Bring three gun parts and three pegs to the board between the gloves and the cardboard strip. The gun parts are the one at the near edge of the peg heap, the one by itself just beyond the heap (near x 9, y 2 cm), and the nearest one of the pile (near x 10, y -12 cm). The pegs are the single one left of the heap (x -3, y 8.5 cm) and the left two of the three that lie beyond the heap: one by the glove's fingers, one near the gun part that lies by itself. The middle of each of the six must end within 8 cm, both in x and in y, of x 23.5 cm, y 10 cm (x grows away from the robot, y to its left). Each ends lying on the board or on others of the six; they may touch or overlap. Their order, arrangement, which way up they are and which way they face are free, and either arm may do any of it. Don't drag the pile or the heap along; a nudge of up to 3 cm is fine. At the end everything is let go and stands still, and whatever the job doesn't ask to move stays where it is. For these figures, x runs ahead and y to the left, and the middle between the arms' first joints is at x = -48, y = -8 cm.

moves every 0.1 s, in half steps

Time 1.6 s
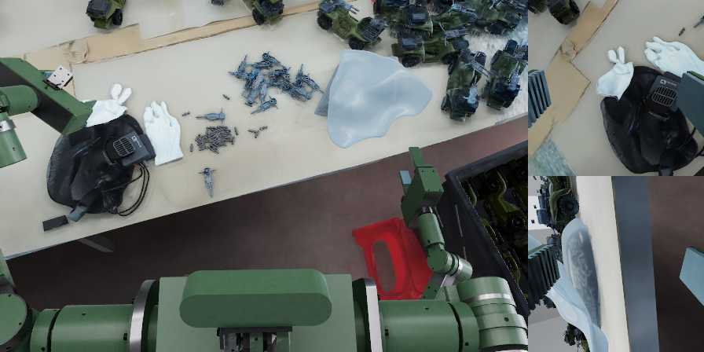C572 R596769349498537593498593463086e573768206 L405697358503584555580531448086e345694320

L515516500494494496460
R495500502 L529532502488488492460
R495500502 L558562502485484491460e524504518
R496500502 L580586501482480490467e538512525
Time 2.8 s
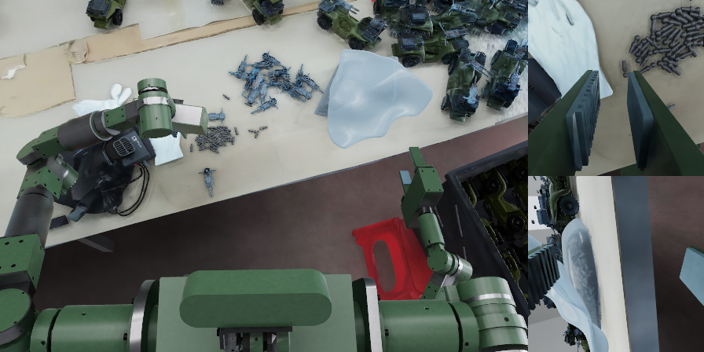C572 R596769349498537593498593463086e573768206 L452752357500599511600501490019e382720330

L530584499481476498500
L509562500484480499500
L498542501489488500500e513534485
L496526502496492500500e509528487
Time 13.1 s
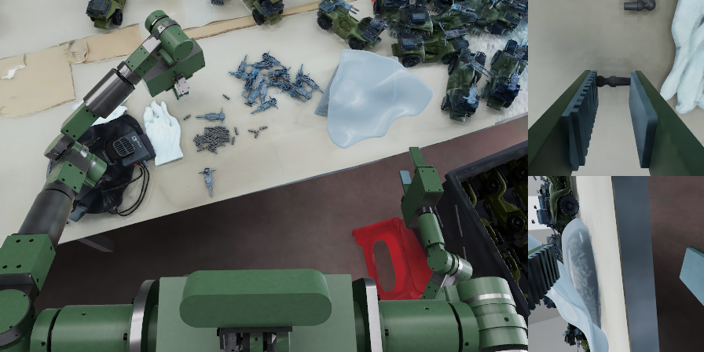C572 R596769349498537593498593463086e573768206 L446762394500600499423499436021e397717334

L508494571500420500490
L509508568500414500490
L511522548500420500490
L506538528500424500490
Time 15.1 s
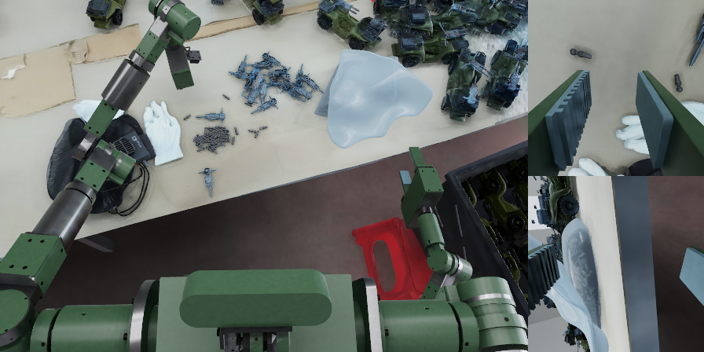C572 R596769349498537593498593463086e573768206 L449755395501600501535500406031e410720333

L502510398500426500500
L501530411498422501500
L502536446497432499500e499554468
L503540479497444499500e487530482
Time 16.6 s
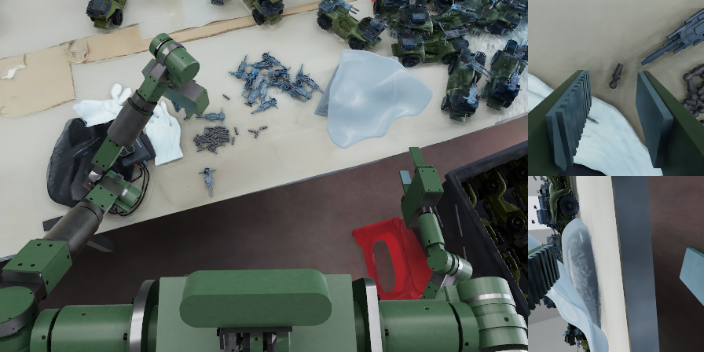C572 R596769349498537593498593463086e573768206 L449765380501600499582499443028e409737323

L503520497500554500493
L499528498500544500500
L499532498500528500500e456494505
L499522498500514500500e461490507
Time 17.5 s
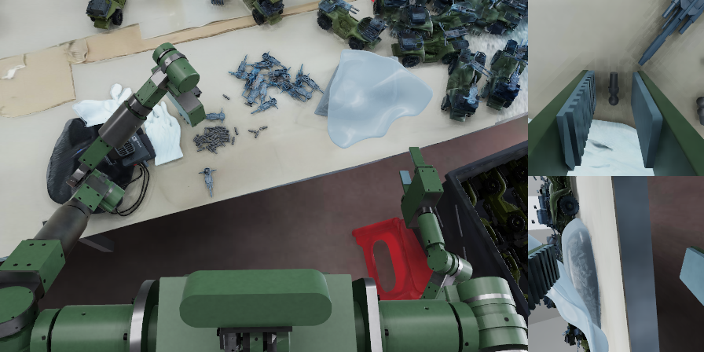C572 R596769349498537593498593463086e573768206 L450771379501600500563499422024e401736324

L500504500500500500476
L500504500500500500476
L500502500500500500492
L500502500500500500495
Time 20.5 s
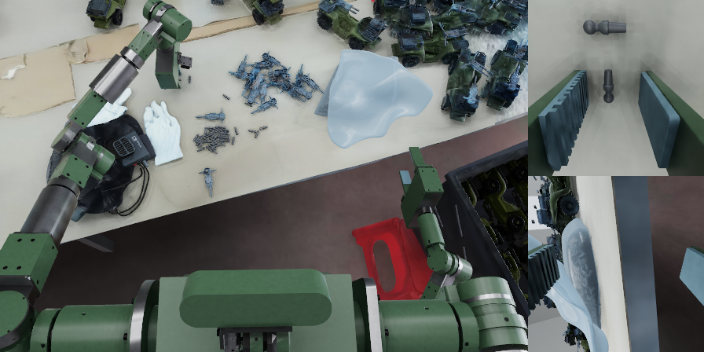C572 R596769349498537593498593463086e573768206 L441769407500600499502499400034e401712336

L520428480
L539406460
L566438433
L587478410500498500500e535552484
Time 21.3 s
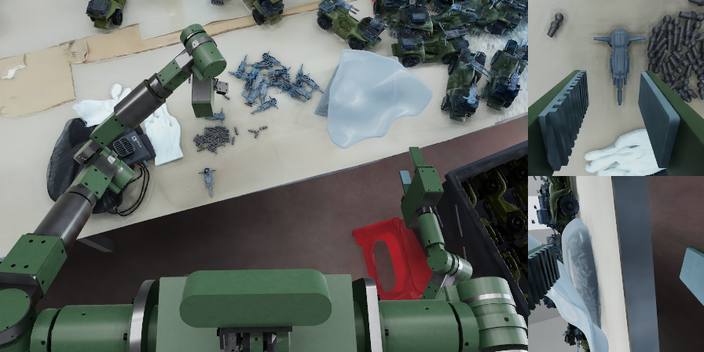C572 R596769349498537593498593463086e573768206 L466759381501600500503500400034e409722333

L508534490
L503522497e487500500
L500508500e486494504
hold
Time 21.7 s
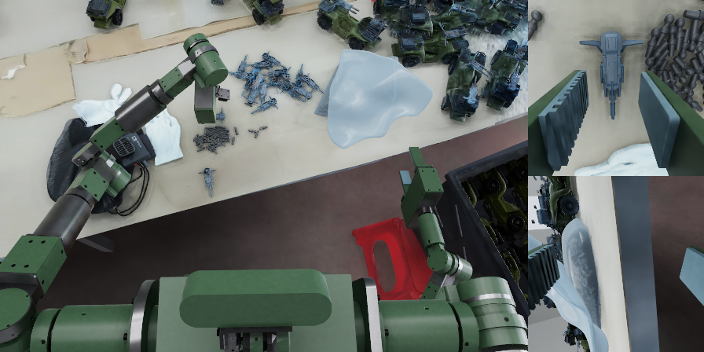C572 R596769349498537593498593463086e573768206 L467763379500600499503499400034e408724332

hold
hold
L498512501502498499500
L498526501
L498534501
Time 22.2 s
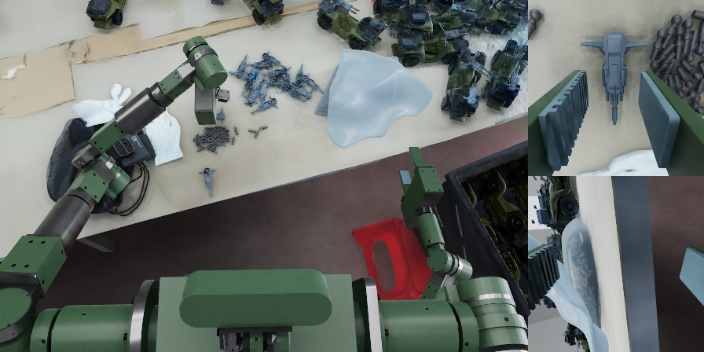C572 R596769349498537593498593463086e573768206 L467766380501600500504500400034e407725331

L498536501
L500526500
L501516497
L499508498
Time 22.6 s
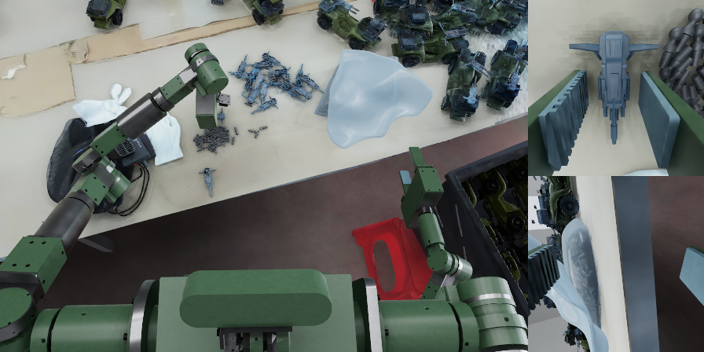C572 R596769349498537593498593463086e573768206 L467771380501600500504500400034e407728330

hold
hold
hold
L501500502500498500466
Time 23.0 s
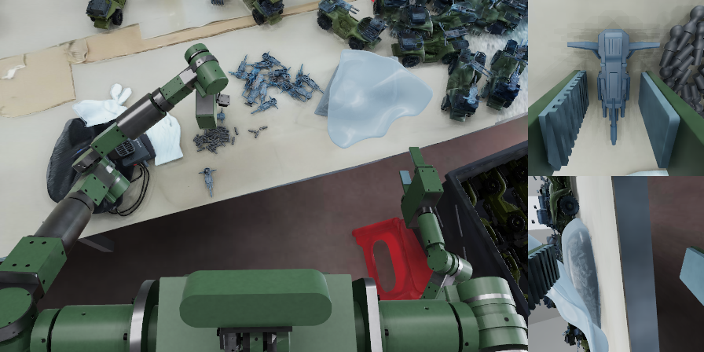C572 R596769349498537593498593463086e573768206 L466771380501600500504500400026e407728330

L501500502501498502466
L500500500500500500483
L500500500498500501485
L500500500500500500485
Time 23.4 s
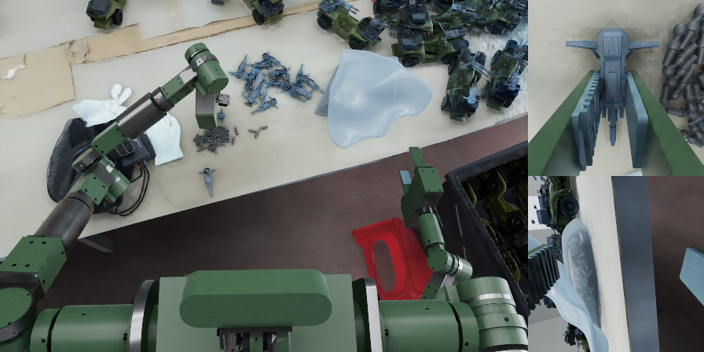C572 R596769349498537593498593463086e573768206 L466771380501600500505500400016e407727330

L500498500500500500485
L500478500
L500456500
L490434531504500498490
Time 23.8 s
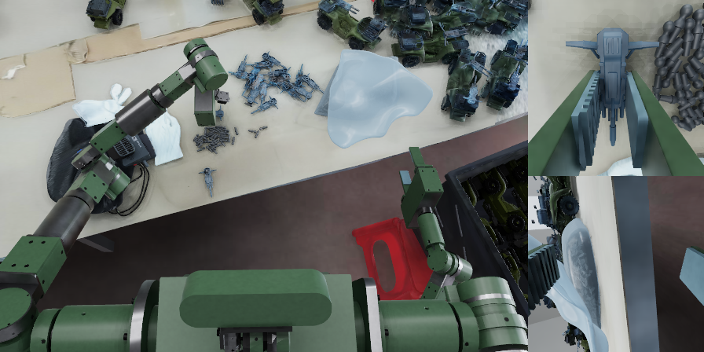C572 R596769349498537593498593463086e573768206 L466767380500600499505499400016e407726331

L481418559506500499490
L469448596508502499490
L460484624512502497490
L455494628512500497490
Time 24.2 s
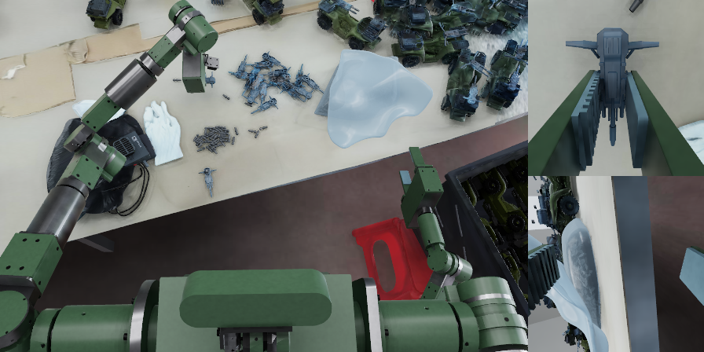C572 R596769349498537593498593463086e573768206 L459757402502600506503506400016e408711337

L452498627510502498490
L460522610512502497490
L469546591513500499490
L486552550508500499490
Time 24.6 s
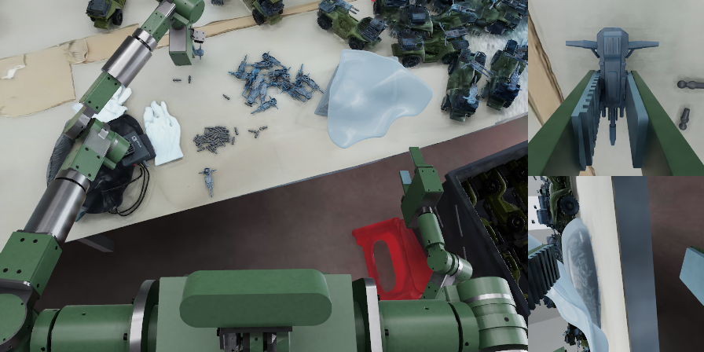C572 R596769349498537593498593463086e573768206 L450764424504599515503515401016e411702339

L497550512505500498490
L501538502e498540490
L499528498e506528493
L503512497
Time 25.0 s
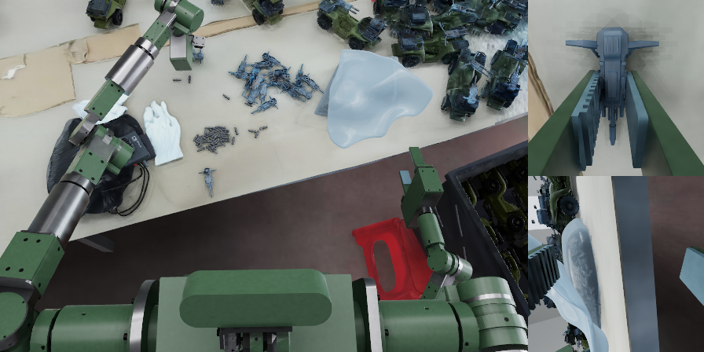C572 R596769349498537593498593463086e573768206 L450771426505598517503517401016e412707338

hold
hold
hold
hold
L500500500500500500515
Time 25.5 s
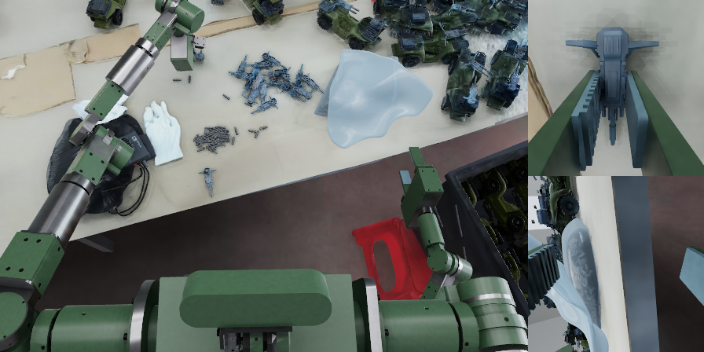C572 R596769349498537593498593463086e573768206 L450771426505598517503517401019e412707338

L500500500501500502515
L500478500501500502508
L500458500
L523438472498514501500
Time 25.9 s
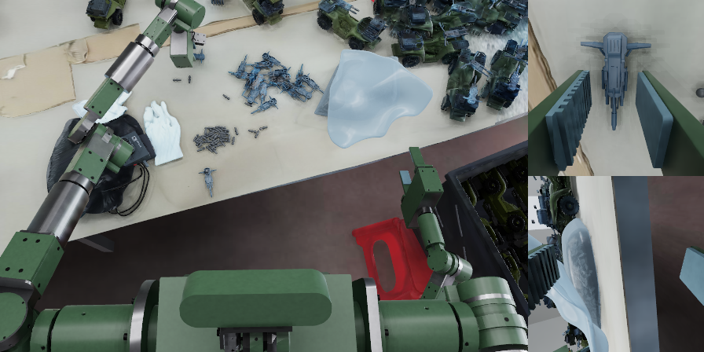C572 R596769349498537593498593463086e573768206 L452764424505598517500517401030e412706338

L547424444494526505500
L568454418493536508500e524516494
L582486401491542509500e534536487
L583508403488546508500
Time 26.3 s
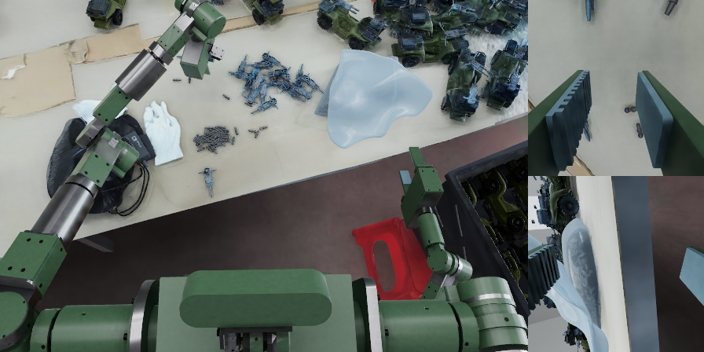C572 R596769349498537593498593463086e573768206 L466756407503600509472510405030e416709337

L573518410486548508500
L548530441487542506500
L524540471489536505500
L508532488495522502500
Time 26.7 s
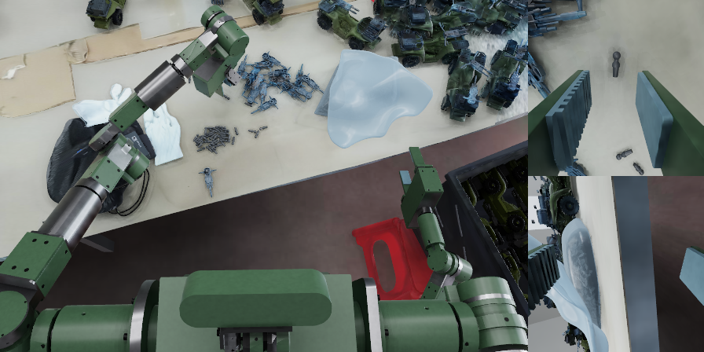C572 R596769349498537593498593463086e573768206 L475762396500600500445500417030e421711336

L501520497498508501500
L500510500
hold
hold
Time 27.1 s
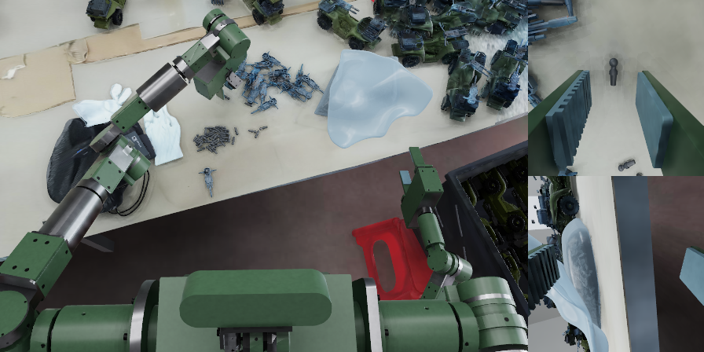C572 R596769349498537593498593463086e573768206 L475764395500600499443499418030e421712335

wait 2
L502512499
L505522496500502500500
L503528497
L502530499500502500500
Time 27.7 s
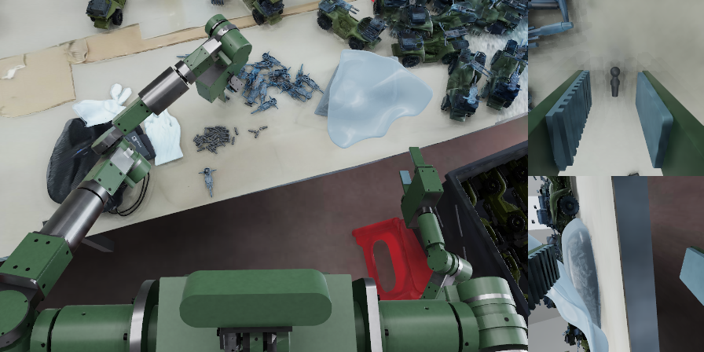C572 R596769349498537593498593463086e573768206 L476769395500600500442500419030e422714335

L502522499
L499514498
L499508498
hold
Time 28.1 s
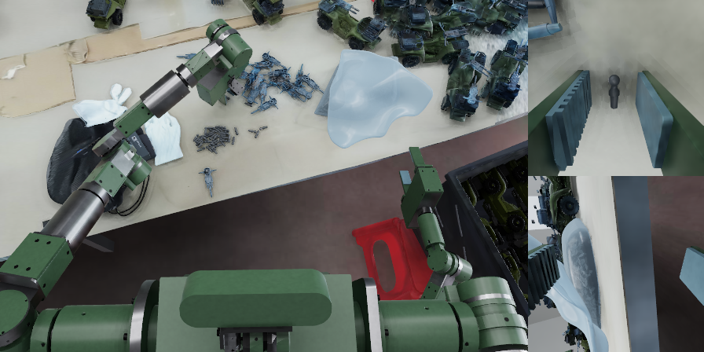C572 R596769349498537593498593463086e573768206 L476771395500600500441500419030e422715334

hold
hold
L500500500500500500470
L500500500500500500470
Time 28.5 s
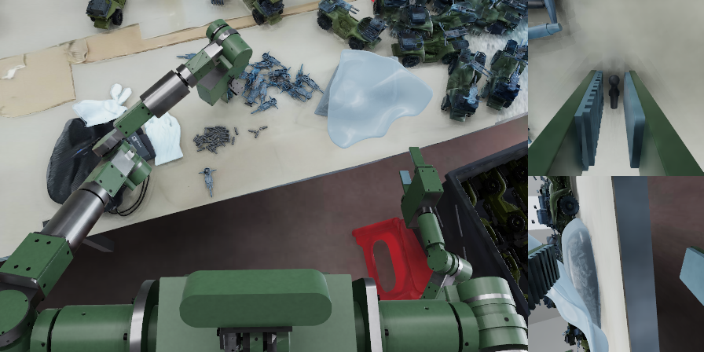C572 R596769349498537593498593463086e573768206 L476771395500600500441500419010e422715334

L500500500500500500486
L500500500500500500495
L500500500500500500495
L500500500500500500495
L500478500
L500458500
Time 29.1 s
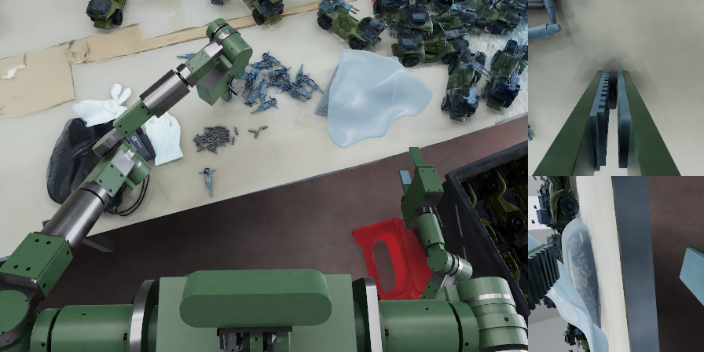C572 R596769349498537593498593463086e573768206 L476769394500600500441500419006e421714335

L466446526500480500495
L433440550500458500495
L419480559500444500495
L418524557500436500495
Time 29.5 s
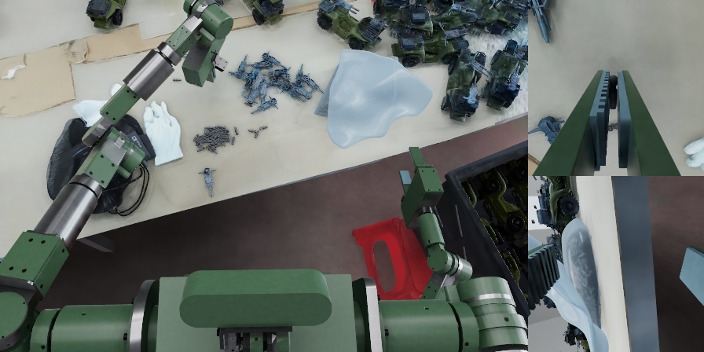C572 R596769349498537593498593463086e573768206 L463762404500600500471500404006e418708337

L451544533500440500495
L486550508500448500495
L498536501500472500495
L500522500500494500495
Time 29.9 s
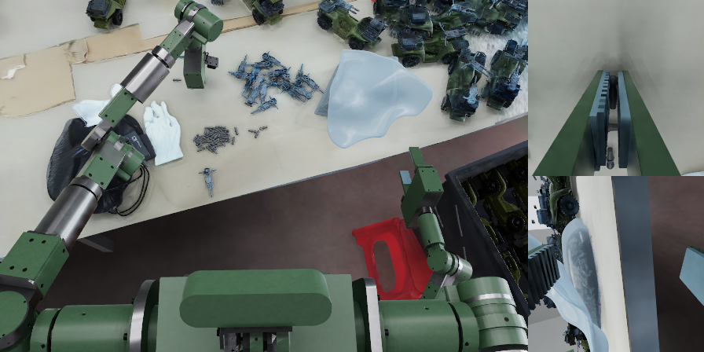C572 R596769349498537593498593463086e573768206 L458771407500600499501499400006e417711336

L500510500
hold
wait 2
L500498500500498500529
L500498500500498500529
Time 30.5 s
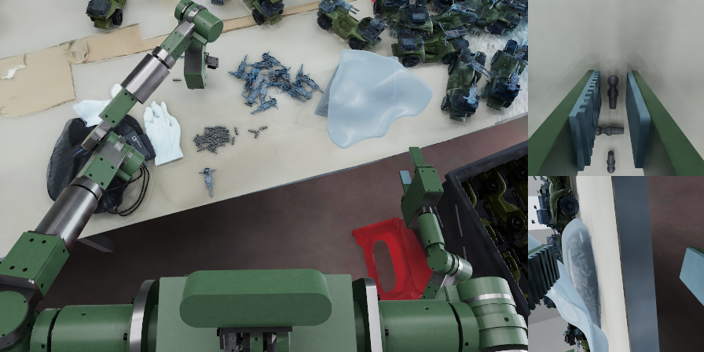C572 R596769349498537593498593463086e573768206 L458771407500600500502500400026e417710336

L500480500500500500517
L500460500
L523430492500492500500
L544408480500484500500
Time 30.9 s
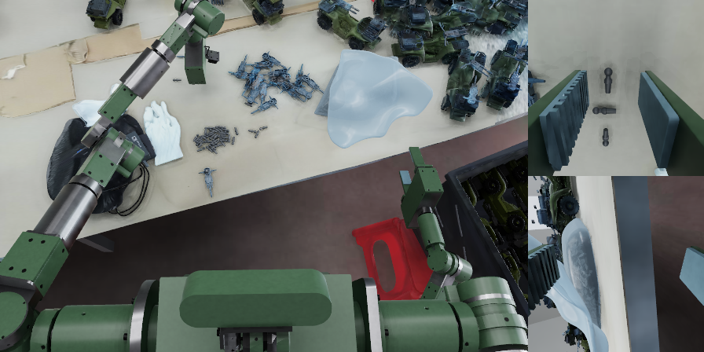C572 R596769349498537593498593463086e573768206 L461761406500600499506499400034e419707337

L582436463500478500500
L609474450500474500500
L619492444500472500500
L619498444500468500500
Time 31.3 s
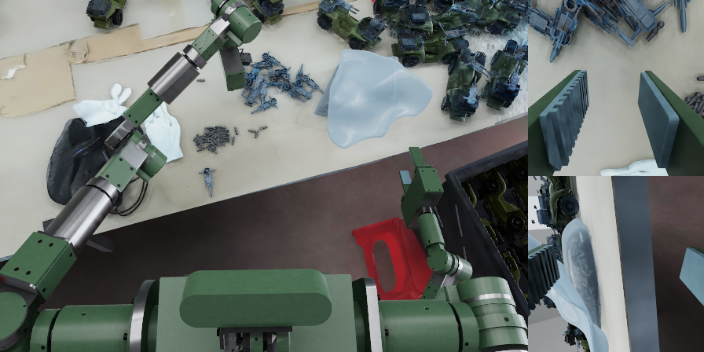C572 R596769349498537593498593463086e573768206 L483754396500600500528500404034e432706334

L613508449500470500500
L602516454500470500500
L565528468500474500500
L530536484500478500500e505510496
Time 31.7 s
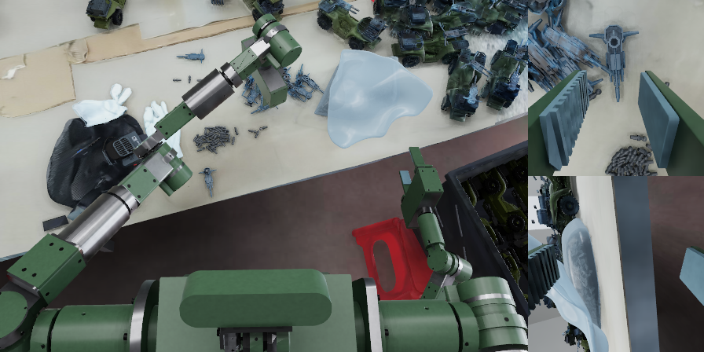C572 R596769349498537593498593463086e573768206 L501759387500600500547500412034e445706330

L508530494500486500500e488506503
L502520499500496500500
L498510501
hold
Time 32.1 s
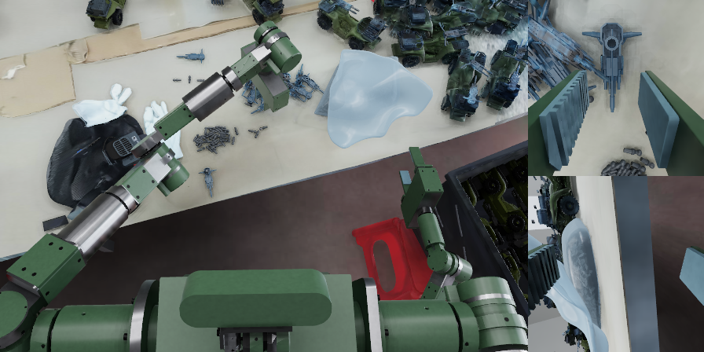C572 R596769349498537593498593463086e573768206 L501763387500600499551500414034e444707330

hold
hold
L511500506503498497494
L521502512506500495494
L531512519508500494500
